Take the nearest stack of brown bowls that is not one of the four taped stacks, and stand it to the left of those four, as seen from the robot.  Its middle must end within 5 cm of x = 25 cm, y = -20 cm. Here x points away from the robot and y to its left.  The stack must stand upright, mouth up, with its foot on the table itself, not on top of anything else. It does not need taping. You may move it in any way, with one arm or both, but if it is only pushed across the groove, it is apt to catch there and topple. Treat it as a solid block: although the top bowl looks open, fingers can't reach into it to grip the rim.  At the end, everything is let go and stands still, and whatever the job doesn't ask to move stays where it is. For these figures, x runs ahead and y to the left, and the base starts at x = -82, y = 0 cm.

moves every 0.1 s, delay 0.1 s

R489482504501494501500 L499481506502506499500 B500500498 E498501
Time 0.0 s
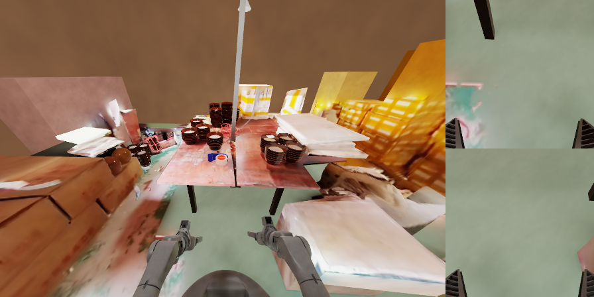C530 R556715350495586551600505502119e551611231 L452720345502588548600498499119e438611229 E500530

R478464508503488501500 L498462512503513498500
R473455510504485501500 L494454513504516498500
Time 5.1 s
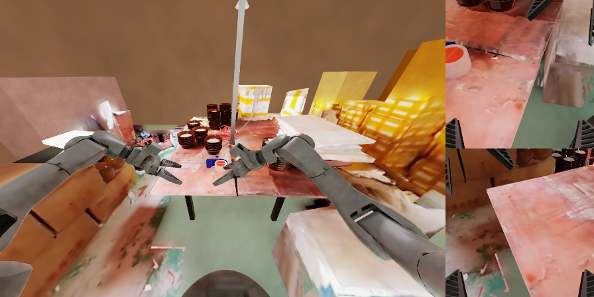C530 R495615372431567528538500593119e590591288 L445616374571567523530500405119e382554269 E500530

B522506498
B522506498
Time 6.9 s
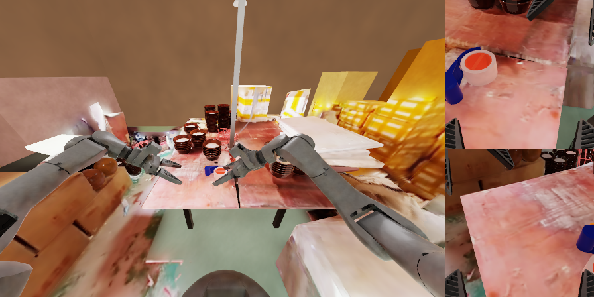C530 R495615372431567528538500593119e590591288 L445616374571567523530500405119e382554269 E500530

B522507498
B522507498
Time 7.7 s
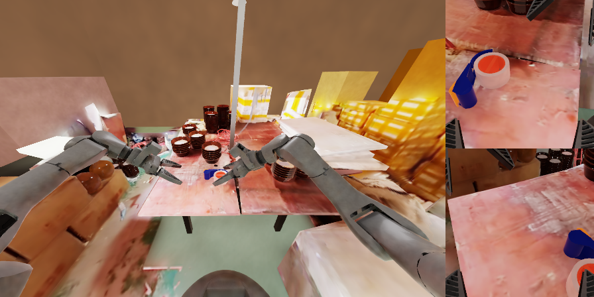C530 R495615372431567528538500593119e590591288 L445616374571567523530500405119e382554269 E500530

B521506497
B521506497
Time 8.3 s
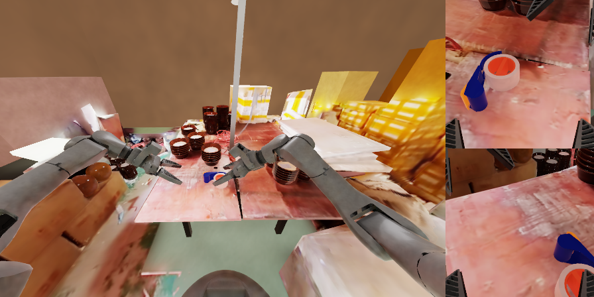C530 R495615372431567528538500593119e590591288 L445616374571567523530500405119e382554269 E500530

B522506497
B522506497
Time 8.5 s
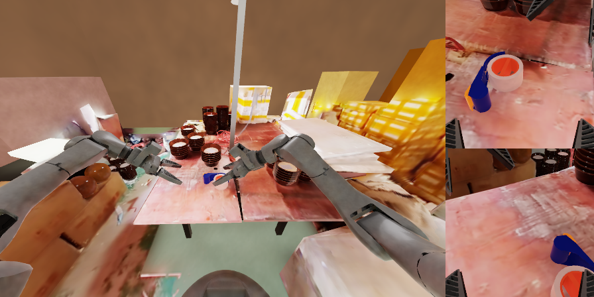C530 R495615372431567528538500593119e590591288 L445616374571567523530500405119e382554269 E500530

B522506497
B522507498
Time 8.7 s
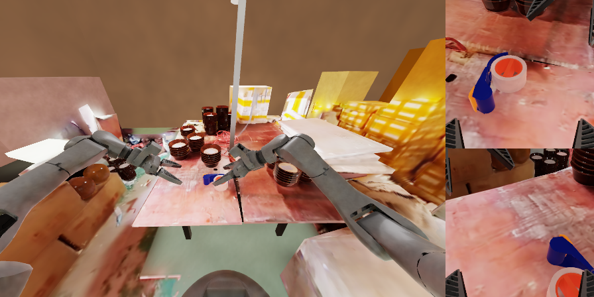C530 R495615372431567528538500593119e590591288 L445616374571567523530500405119e382554269 E500530

B522507498
B522507497
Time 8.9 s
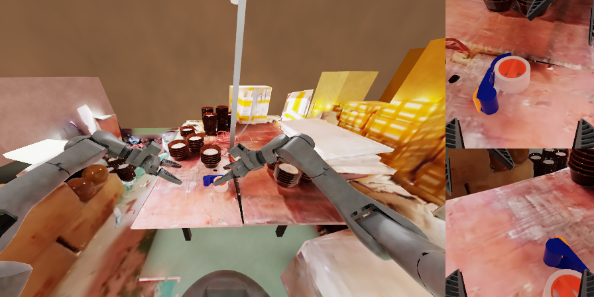C530 R495615372431567528538500593119e590591288 L445616374571567523530500405119e382554269 E500530

B522506497
B521506497
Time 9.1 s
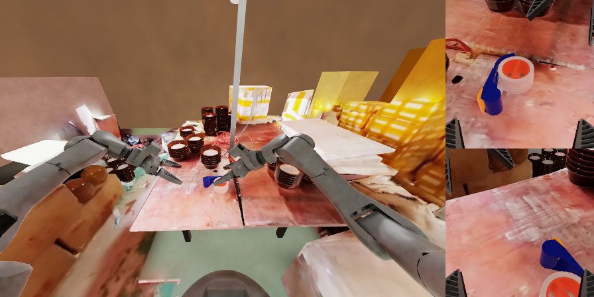C530 R495615372431567528538500593119e590591288 L445616374571567523530500405119e382554269 E500530

B521506498
B521506498
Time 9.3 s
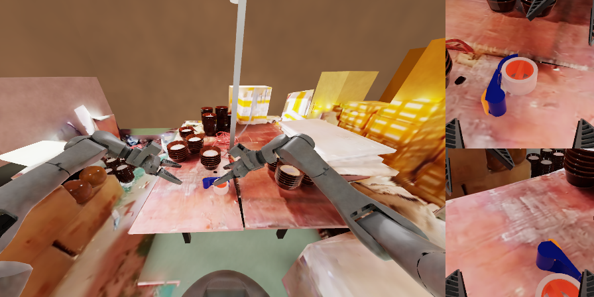C530 R495615372431567528538500593119e590591288 L445616374571567523530500405119e382554269 E500530

B522506498
B522506498
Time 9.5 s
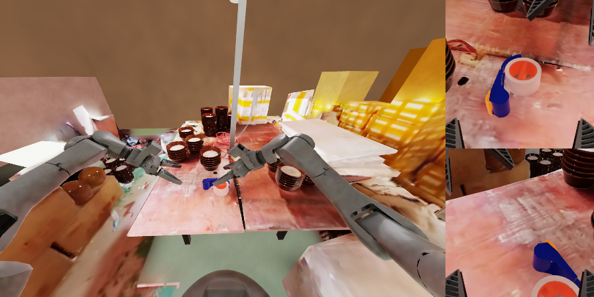C530 R495615372431567528538500593119e590591288 L445616374571567523530500405119e382554269 E500530

B522506497
B522506497
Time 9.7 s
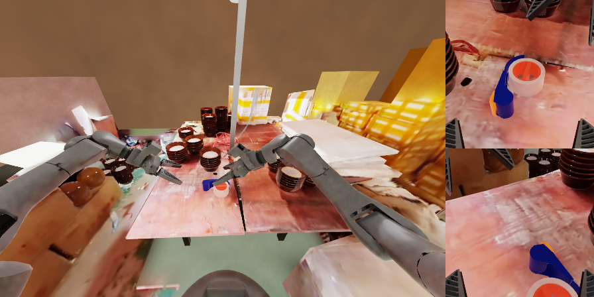C530 R495615372431567528538500593119e590591288 L445616374571567523530500405119e382554269 E500530

B522506497
B522506497
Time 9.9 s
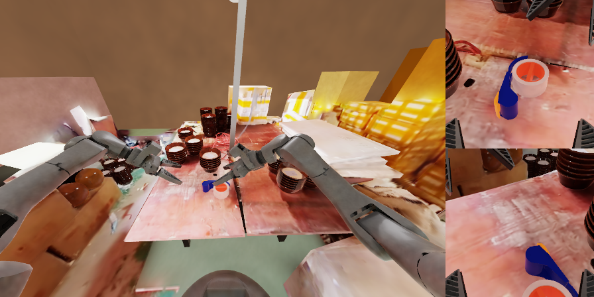C530 R495615372431567528538500593119e590591288 L445616374571567523530500405119e382554269 E500530

B522506498
B522506498
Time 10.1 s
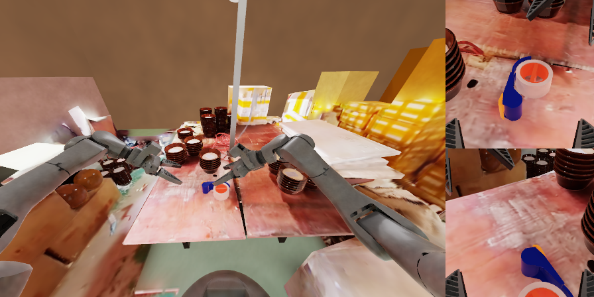C530 R495615372431567528538500593119e590591288 L445616374571567523530500405119e382554269 E500530

B522506498
B521506497
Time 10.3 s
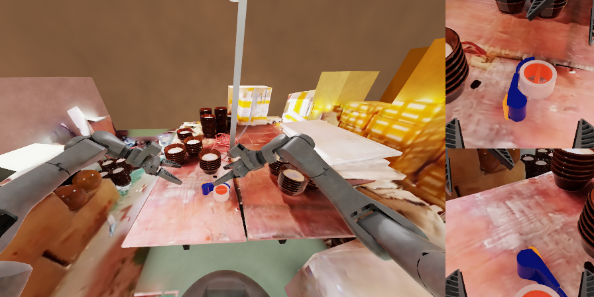C530 R495615372431567528538500593119e590591288 L445616374571567523530500405119e382554269 E500530

B521506497
B521507497
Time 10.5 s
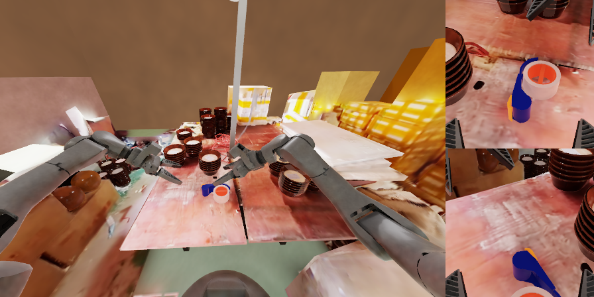C530 R495615372431567528538500593119e590591288 L445616374571567523530500405119e382554269 E500530

B522507498
B522507498
